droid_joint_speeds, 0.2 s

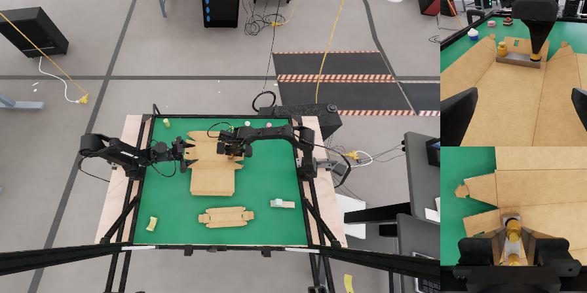R joints -14 115 83 -48 -3 78, 93 -58 47, 0 18 -98, 4 98 18, 22. L joints 15 79 7 54 -1 1, 82 138 97, 24 -93 -29, -97 -25 0, 79. Camera -302 -5 1027, 41 1 -91, 1 -100 -1

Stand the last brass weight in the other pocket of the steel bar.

[0.02, 0.13, 0.20, -0.25, 0.06, 0.02, 0.88, 0.00, 0.00, 0.00, 0.00, 0.00, 0.00, 0.00]
